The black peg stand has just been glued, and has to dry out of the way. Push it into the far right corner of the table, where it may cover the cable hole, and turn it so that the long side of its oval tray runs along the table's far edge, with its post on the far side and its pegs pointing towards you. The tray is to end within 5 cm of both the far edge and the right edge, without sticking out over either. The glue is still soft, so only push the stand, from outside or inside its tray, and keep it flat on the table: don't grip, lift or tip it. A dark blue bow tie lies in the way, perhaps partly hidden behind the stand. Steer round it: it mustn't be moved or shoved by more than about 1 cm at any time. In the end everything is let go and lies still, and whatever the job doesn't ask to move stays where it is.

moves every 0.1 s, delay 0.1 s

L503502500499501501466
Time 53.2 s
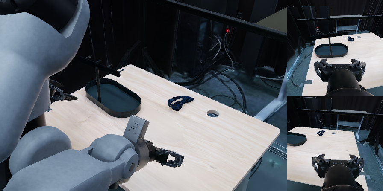C534 R520663421547557568583499444102e438589298 L437661495565555552562501422102e319587406

L506503501498501502466
L520510507496503505460
L532517512494504508460e518537541
L544522520493505509460e532549557
L550529521491506511460
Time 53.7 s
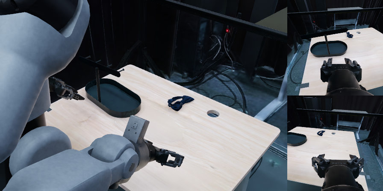C534 R520663421547557568583499444102e438589298 L446667497561565545558501419046e325597420

L552531524492506512461
L550532525493506513474
L537533522495506514489e541483633
L530529523496505513500e548482596
L518520517498503508500
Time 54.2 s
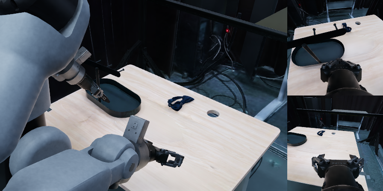C534 R520663421547557568583499444102e438589298 L470681506551581528551498414000e342604472

L511512510499502504500
L504508502e510495513
L502502502e505496508
L499501501
hold
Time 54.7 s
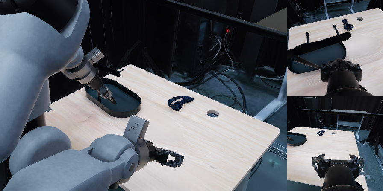C534 R520663421547557568583499444102e438589298 L475685509547584526549499413000e351601485

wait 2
L503506502
L506512504
L511521505
Re510498495 L514527506500499501500e523499514
Re512498494 L510520495499502503500e521494519
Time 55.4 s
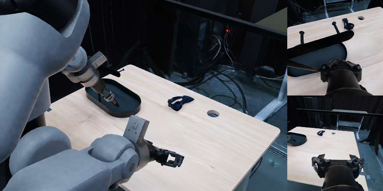C534 R520663421547557568583499444102e439589298 L478691511548584526549499413000e355602485

L505509487499506505500
L503503479498507504500
L503500477498506503500e508492512
L497500466498508503500e504489514
L492501457498510504500
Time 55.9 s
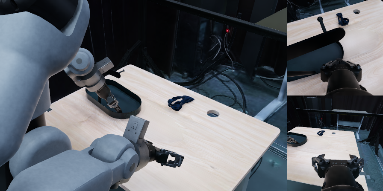C534 R520663421546557568583499444102e441589297 L480694505544587521543500410000e361600492

R498502507499497501500e515502497 L483501454497510504500
R495503513498494501500e521506498 L477500455497509504500
R488505526497486502466 L468501459498507504500e485484510
R481507536495480503466 L466500462498506503500e485481512
R480508548493475502460 L462500467498506503500
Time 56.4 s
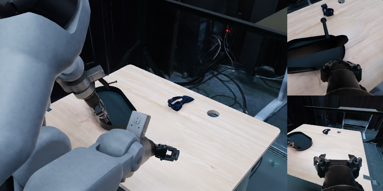C534 R515665428535561571590501456085e452593298 L469694485540591512528500404000e356594495

R477510556492473502460 L461500470499504502500
R478511561493475501460 L458501473499503502500
R478512562494477500460 L458501474498502502500e481478508
R475514561494480500464e556527558 L465500481e488479510
R475515561495482499477e589505562 L472500486499501502500
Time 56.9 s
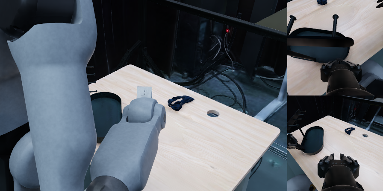C534 R502671457501571571600501497016e483607317 L450694474538592509524500403000e346586497

R471516560495485499492 L481496491
R475519555495486496500 L485493493
R470519555496489497500 L488480495
R467518557497493499500e517502574 L489468497e491475511
R466517556499496499500 L481466503500498496500e479462509
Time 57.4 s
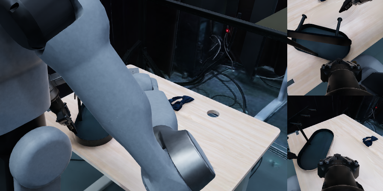C534 R487678487486575564598501520000e513608350 L440689471536593509523500403000e340577499

R466516554 L472470510502496492500
R469515544 L462480510502495493540
R475512537e490500545 L466482508501495493540
R486509524e501494533 L478492506501496495540
R492506515 L488500504500497497540
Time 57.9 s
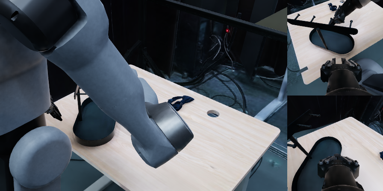C534 R471684509485575564598501522000e509611375 L427678478545588515531500405031e327557500

R497504506 L496502501500499499540
R498502502 L497502502501500500540
L500500500500500500537
L500500499500500500524
L500500499500500500512
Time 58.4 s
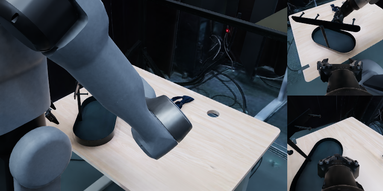C534 R470685512485576564598501522000e508610380 L425678478547587516533500406093e326555500

hold
hold
hold
R500505505
R499510510
R498519516e499494524
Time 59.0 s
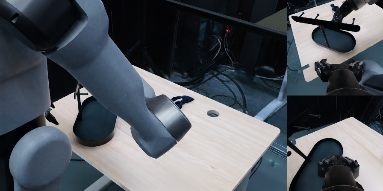C534 R470687513485575564598501522000e508610382 L425678478547587516533500406100e326555500

R498525521e496492532
R510521516497503499500
R517513509496505499500
R523505503497506499500
R523501499498507500500e510493503
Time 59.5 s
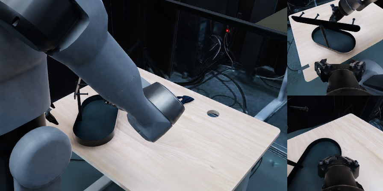C534 R472694520488577562598501518000e506608391 L425678478547587516533500406100e326555500

R531501493497509499500e514492497
R540502487496509498500
R544502480496511499500
R546502476496512499500
R543503472496512500500e519494479
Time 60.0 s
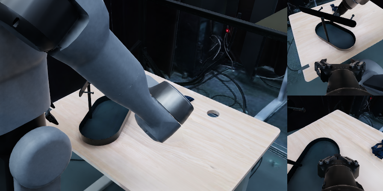C534 R488694516498580560600501501000e511606388 L425678478547587516533500406100e326555500

R540502471497511500500e521491480
R541502468497510499500
R540502466496510499500
R536502464496511500500
R535501464497511501500e517491474
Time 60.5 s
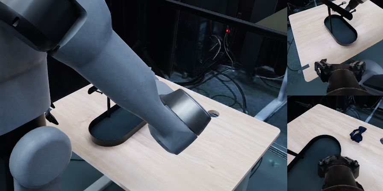C534 R506694503508583555599501484000e517605378 L425678478547587516533500406100e326555500

R533502462498511501500e520487474
R535501462497510499500
R532502460497510500500
R529501460497510501500
R529501458497511500500e513487472
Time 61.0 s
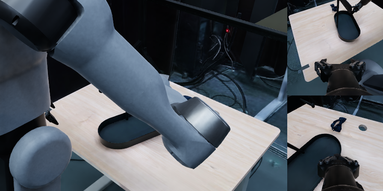C534 R523694484518586549593502463000e524601364 L425678478547587516533500406100e326555500

R529501457498511500500e514484473
R527501457498510500500
R526501456497510501500
R523502456497511501500
R524501456498512500500
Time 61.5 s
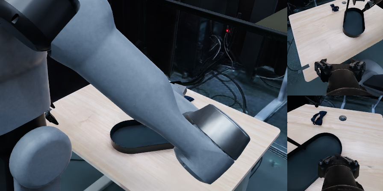C534 R536694464525588541584502446000e528595350 L425678478547587516533500406100e326555500

R522501454498512501500e505486471
R521501453498511501500e505484471
R521501453498511501500
R518502452498512501500
R518501452498511501500
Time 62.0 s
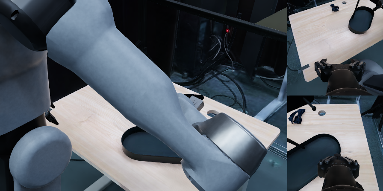C534 R546694443531589534571502430000e529589336 L425678478547587516533500406100e326555500

R517501452498510501500
R517500452498508501500
R515500452498506501500
R513500458498504501500
R509501465e496486479
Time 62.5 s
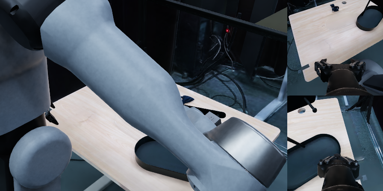C534 R553694423533590528561502421000e529581324 L425678478547587516533500406100e326555500

R506500476e496491484
R504500481499501500500
R503500489
R501500494
R500500497
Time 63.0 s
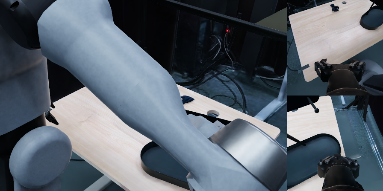C534 R556694413533591526559501419000e528576318 L425678478547587516533500406100e326555500

R500500497
R501500497
R501500497
R500500498
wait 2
R497495501
R494490504
R487478505
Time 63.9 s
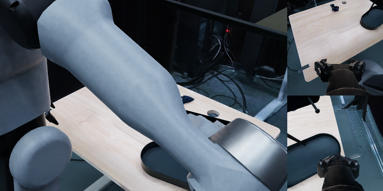C534 R555693412534591525558500419000e528575317 L425678478547587516533500406100e326555500

R483468504501499500500
R472477503504491497534
R462490502506485495534
R444504495507479495540
R438506496509475493540
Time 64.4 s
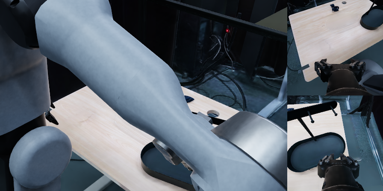C534 R544684413535587535570501428031e528569312 L425678478547587516533500406100e326555500

R443510494507478495540
R451511496506482497540
R471505500505488498537
R480505497503493499524
R492500500502497499512e495502496
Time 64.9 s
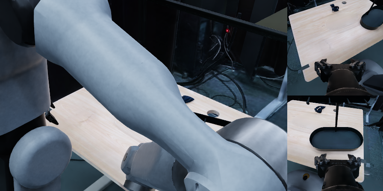C534 R522687412528579555589501454095e526567308 L425678478547587516533500406100e326555500

R496501499
R499499503
R499499504
R498499503
R498499503
R499499503
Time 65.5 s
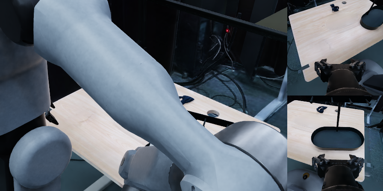C534 R521688411527578556589501455101e525567307 L425678478547587516533500406100e326555500

R499500502
hold
hold
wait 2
R502506503
R503513505
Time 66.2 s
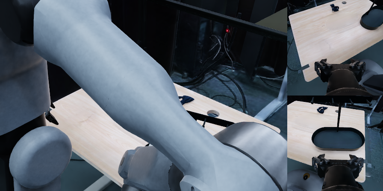C534 R520688412527578556590501455101e525569308 L425678478547587516533500406100e326555500

R507520512
R511525517499502500500
R513516524500504500500
R512506527500506500500
R513500531500509499500
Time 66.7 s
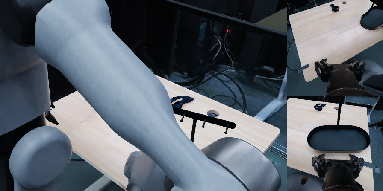C534 R523696418528579555589501453101e523577312 L425678478547587516533500406100e326555500

R513498536501511499500
R516497540501511500500
R518498540501510500500
R523497539501508499500e489528523
R524498537501507499500e489526524
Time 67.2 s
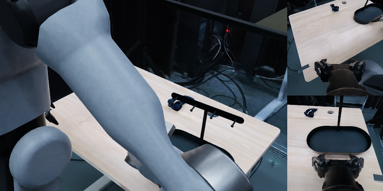C534 R530697436537579549579501438102e520592323 L425678478547587516533500406100e326555500

R527498536501507500500
R528499535500506500500
R532497535501504499500
R532498533501503499500
R533499531
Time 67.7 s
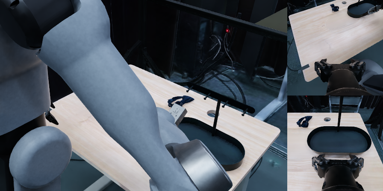C534 R542697453542578546573501432102e517601337 L425678478547587516533500406100e326555500

R533499532
R534498531e501507529
R534498530e501506529
R534498530500500500500
R535498530500499499500
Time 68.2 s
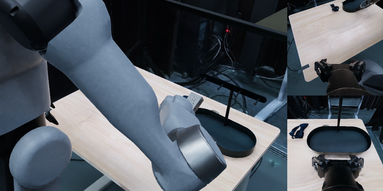C534 R555697467542578546573502431102e518604349 L425678478547587516533500406100e326555500

R535498529
R531499527499499499500
R522500519
R517499512
R508501505
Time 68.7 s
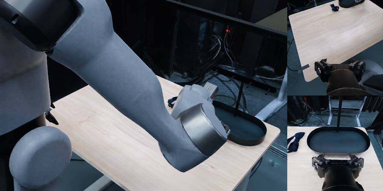C534 R569696481541578547574501433102e522603364 L425678478547587516533500406100e326555500

R504500502
hold
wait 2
R498495497
R495492493
R486485484
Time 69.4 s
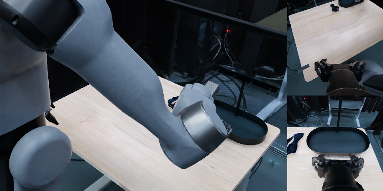C534 R571695482542578546574500433102e522602364 L425678478547587516533500406100e326555500

R479479476
R472472472
R469468470e507487457
R472471474e508485464
R476475478
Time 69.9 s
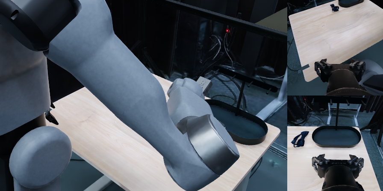C534 R561684469542578546573500432102e524600349 L425678478547587516533500406100e326555500

R482485486
R489491490
R495495495
R498498497e504494497
Re504495499
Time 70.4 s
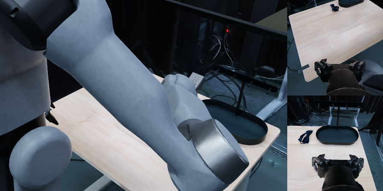C534 R554678464542578546574501433102e525597342 L425678478547587516533500406100e326555500

hold
hold
hold
hold
hold
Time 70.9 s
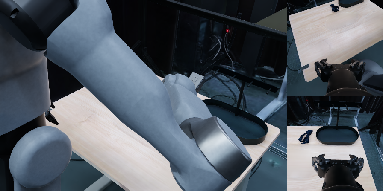C534 R554678464542578546574501433102e526596342 L425678478547587516533500406100e326555500

hold
hold
hold
hold
hold
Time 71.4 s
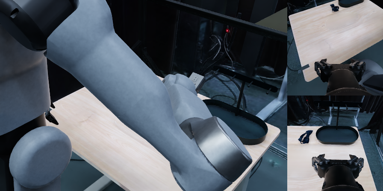C534 R554678464542578546574501433102e526596342 L425678478547587516533500406100e326555500

hold
hold
hold
hold
hold
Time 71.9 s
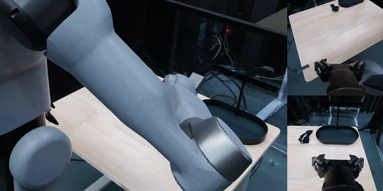C534 R554678464542578546574501433102e526596342 L425678478547587516533500406100e326555500

done
